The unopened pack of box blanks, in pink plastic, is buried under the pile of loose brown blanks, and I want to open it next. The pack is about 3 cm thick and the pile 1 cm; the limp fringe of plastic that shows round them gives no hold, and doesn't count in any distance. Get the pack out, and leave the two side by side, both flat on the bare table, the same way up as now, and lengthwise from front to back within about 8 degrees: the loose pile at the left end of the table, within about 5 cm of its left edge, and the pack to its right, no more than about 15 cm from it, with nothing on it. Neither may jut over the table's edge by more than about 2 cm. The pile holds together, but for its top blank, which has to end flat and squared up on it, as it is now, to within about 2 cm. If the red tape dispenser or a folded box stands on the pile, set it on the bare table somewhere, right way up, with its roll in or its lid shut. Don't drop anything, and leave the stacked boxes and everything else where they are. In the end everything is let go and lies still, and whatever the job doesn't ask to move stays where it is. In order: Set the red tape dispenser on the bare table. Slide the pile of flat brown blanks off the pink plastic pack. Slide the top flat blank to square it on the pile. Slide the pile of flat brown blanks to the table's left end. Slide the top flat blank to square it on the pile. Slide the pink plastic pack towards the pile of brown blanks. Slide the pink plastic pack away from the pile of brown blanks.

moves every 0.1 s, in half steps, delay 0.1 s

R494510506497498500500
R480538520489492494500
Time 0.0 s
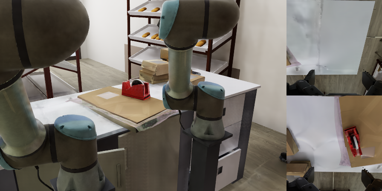C520 R529538594471588537420498441088 L382537486471588538418498442087

R454582539479484488500
R423626548472476481500
R393660544469470475500
R373684527469468469500
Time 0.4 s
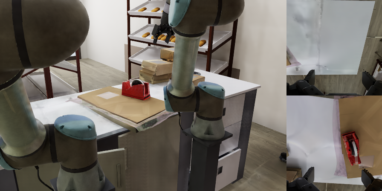C520 R520554600475594522426497433088 L382537486471588538418498442087

R363696506471466464500
R371684486478468465500
R394654474486474469500
R433602477491484480500
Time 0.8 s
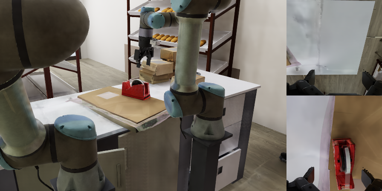C520 R497588601494600503441498420088 L382537486471588538418498442087

R470548488497492492500
R493512499
hold
hold
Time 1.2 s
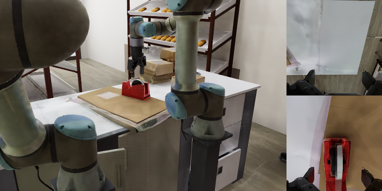C520 R491597598500600500445500416088 L382537486471588538418498442087

hold
R497508500500502500500
R496518501
R497530500
R499534499
R500536497
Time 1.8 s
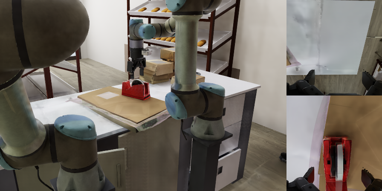C520 R490600599500600500444500417088 L382537486471588538418498442087

R499536499
R500526500
R500526500
R501528499
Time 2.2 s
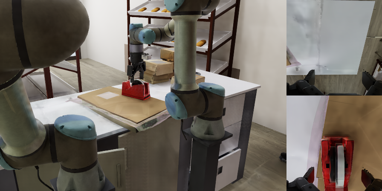C520 R490606599500600500444500417088 L382537486471588538418498442087

R501536499
R500534500
R500526500
R501520499
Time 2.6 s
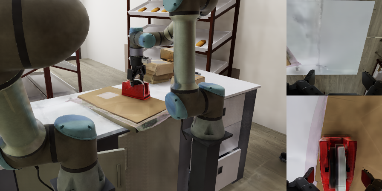C520 R490611599500600500444500417088 L382537486471588538418498442087

R501516499
R501514499
R500510500
R500506500500502500460
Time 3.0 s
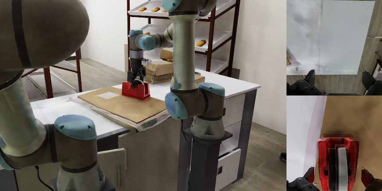C520 R490613599500600500444500417088 L382537486471588538418498442087

R500504500500502500460
R501502499500502500460
R501502499499500499460
R500502497499500499460
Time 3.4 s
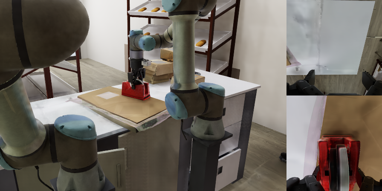C520 R490614599500600500444500417067 L382537486471588538418498442087

R500502497499500499460
R500502497500500500460
hold
hold
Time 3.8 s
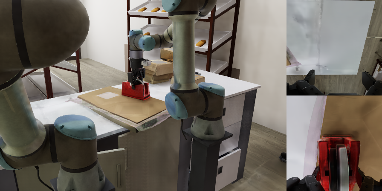C520 R490614599500600500444500417067 L382537486471588538418498442087

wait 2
R501490499
R501478499
R500466500
R497462503
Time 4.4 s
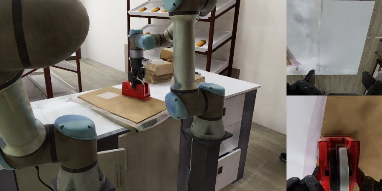C520 R491612598500600500444500417067 L382537486471588538418498442087

R499462501
R499464501
R499462501
R499470501
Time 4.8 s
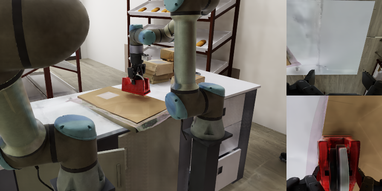C520 R491606598500600500444500417067 L382537486471588538418498442087

R499480501
R499492501
R499496501
hold
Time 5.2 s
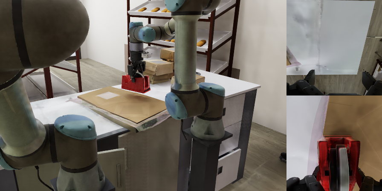C520 R490603598500600500444500417067 L382537486471588538418498442087

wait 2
R514506520500510500490
R556526566500532500490
R616552625500562500490
R670574655500582500490
R698582649500588500490
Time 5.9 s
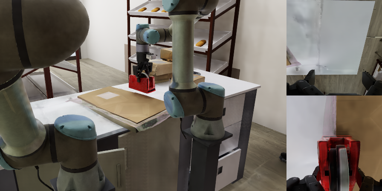C520 R503608612500600500426500433067 L382537486471588538418498442087

R689576618500580500490
R637554575499556499490
R567528532499526499490
R518508507499506499490
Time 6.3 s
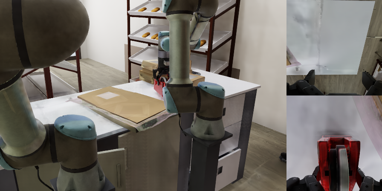C520 R532620632500600500404500471067 L382537486471588538418498442087

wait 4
R500514500
R500526500
R500530500
R500522497
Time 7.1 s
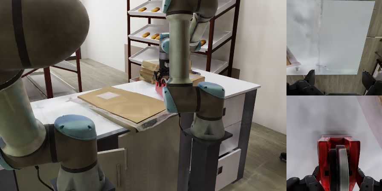C520 R534623633500600500404500473067 L382537486471588538418498442087

R500514497
R500512497
R500508500499500501521
R500504500499500501521
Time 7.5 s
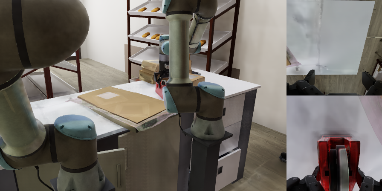C520 R534625633500600500404500473067 L382537486471588538418498442087

R500502500500500500521
R499502499500500500517
hold
hold
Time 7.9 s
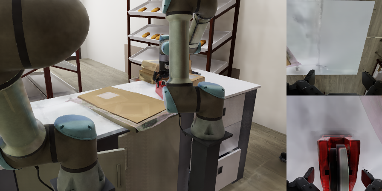C520 R534625633500600500404500473088 L382537486471588538418498442087

hold
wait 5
R500488500
R500476500
R501464501
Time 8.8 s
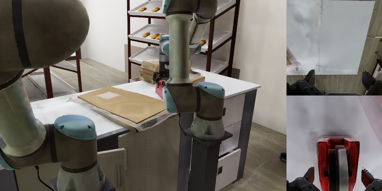C520 R534625632500600499404500473088 L382537486471588538418498442087

R500462503
R500462503
R500462503
R500468503
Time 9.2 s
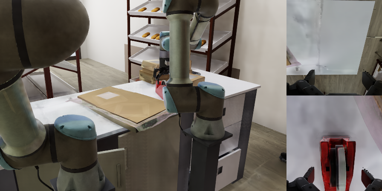C520 R534619632500600499404500473088 L382537486471588538418498442087

R500468503
R500468503
R500462503
R499462501
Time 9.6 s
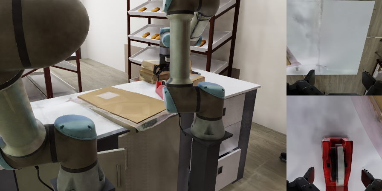C520 R534614632500600499404500473088 L382537486471588538418498442087

R499462501
R500462503
R499468504
R499480504
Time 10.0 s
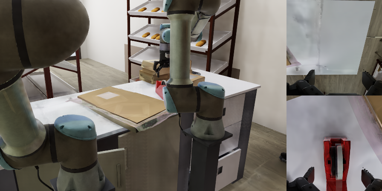C520 R534608632500600499404500473088 L382537486471588538418498442087

R499492501
R499496501
R499496501
R499496501
R499496501
R499496501
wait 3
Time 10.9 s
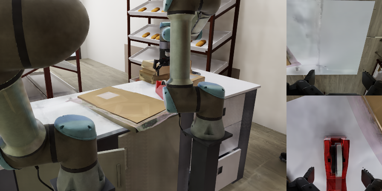C520 R534606632500600500404500473088 L382537486471588538418498442087

hold
R499500499
R494500494500506500500
R487502487500516500500
R481506479500524500500
R476508473500532500500
R473508468500536500500
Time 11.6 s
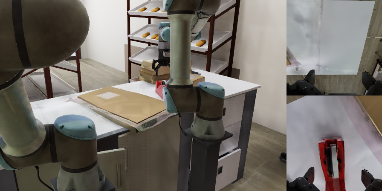C520 R531606630500600500401500483088 L382537486471588538418498442087

R468508464500542500500
R467508459500544500500
R464508457500548500500
R466510455499550499500
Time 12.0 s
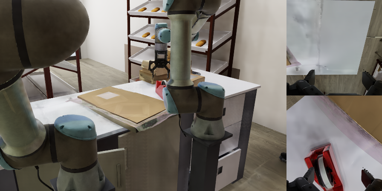C520 R525607624500600501400500509088 L382537486471588538418498442087

R466510452499550499500
R468510452500550500500
R470510454500548500500
R474510458499546501500
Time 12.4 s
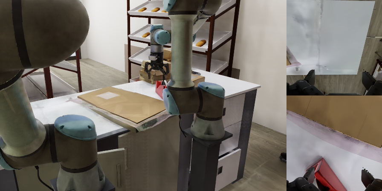C520 R519609616500600501408500540088 L382537486471588538418498442087

R476510462499540501500
R480508463500536500500
R484508470500528500500
R488506477499522499500
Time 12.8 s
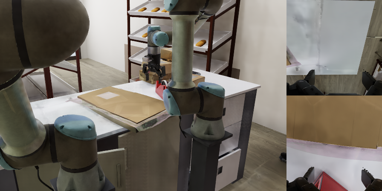C520 R515610609500600500421499561088 L382537486471588538418498442087

R494504486499512499500
R497502492499506499500
hold
hold
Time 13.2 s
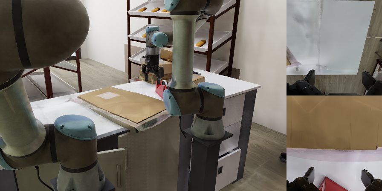C520 R513610607500600500426500567088 L382537486471588538418498442087

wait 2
R501514499
R501526499
R500536500
R500536500
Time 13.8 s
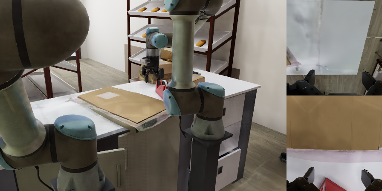C520 R514613607500600500426500567088 L382537486471588538418498442087

R500536500
R500532500
R500532500
R500532500
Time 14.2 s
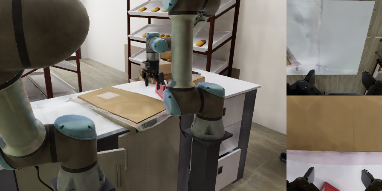C520 R514619607500600500426500567088 L382537486471588538418498442087

R501534499
R501534499
R501536499
R500534500
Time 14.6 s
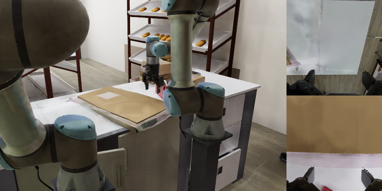C520 R514624607500600500426500567088 L382537486471588538418498442087

R500532500
R500532500
R501534499
R501536499
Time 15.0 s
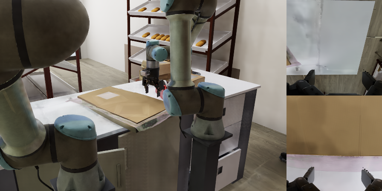C520 R514630607500600500426500567088 L382537486471588538418498442087

R501536499
R500532500
R494528492
R489524486
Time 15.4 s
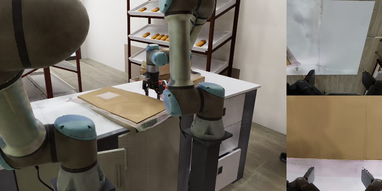C520 R514636606500600500426500567088 L382537486471588538418498442087

R481518479
R479508476
R484502482
R483500483500502500500
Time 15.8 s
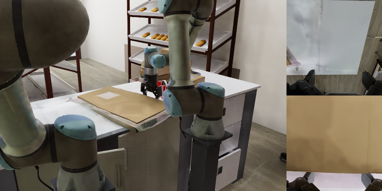C520 R511638603500600500426500567088 L382537486471588538418498442087

R479500485501504501500
R473500479500506500500
R473500476
R474500478500504500500
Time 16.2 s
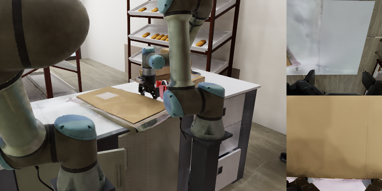C520 R507638600500600500428500569088 L382537486471588538418498442087

R471500478500504500500
R471502478500506500500
R473502476
R474502478500506500500
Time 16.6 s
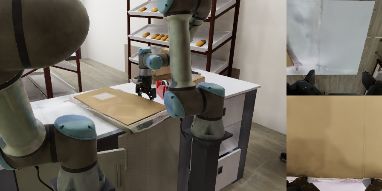C520 R503638596500600500430500571088 L382537486471588538418498442087

R471502478
R471502478499506501500
R470502479
R471502478499506501500
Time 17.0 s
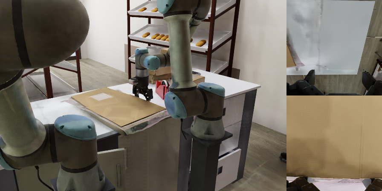C520 R498638593500600500432500573088 L382537486471588538418498442087

R469502478
R470502479500506500500
R473502482
R473502482500504500500
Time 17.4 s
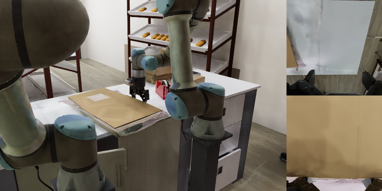C520 R493638589500600500434500576088 L382537486471588538418498442087

R473500482500504500500
R470502482
R472502481500506500500
R470502482
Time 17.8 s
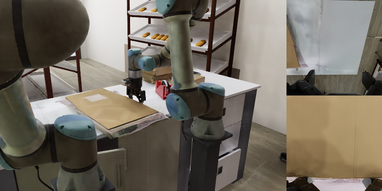C520 R488638586500600500436500577088 L382537486471588538418498442087

R469500481500506500500
R469502481
R469502481499506501500
R480502486
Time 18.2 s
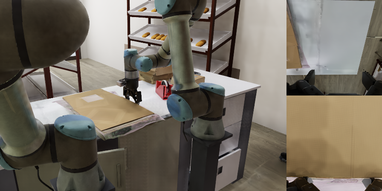C520 R483638583500600501439500579088 L382537486471588538418498442087

R477500489
R474502489
R466502486
R467502488499502499500
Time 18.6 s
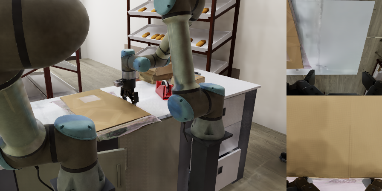C520 R479638581500600500440500580088 L382537486471588538418498442087

R467502488
R467502488
R467502488
R470502488
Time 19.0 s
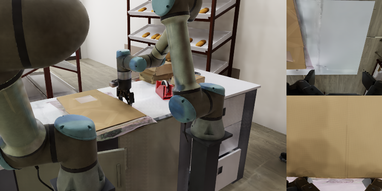C520 R474638579500600500441500581088 L382537486471588538418498442087

R469502489
R469502489
R466502489
R466502489
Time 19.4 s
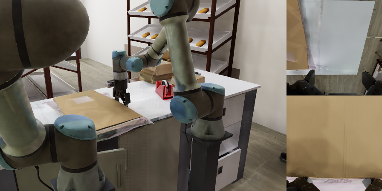C520 R468638577500600500441500581088 L382537486471588538418498442087

R466502489
R466502489
R466502489
R469502489
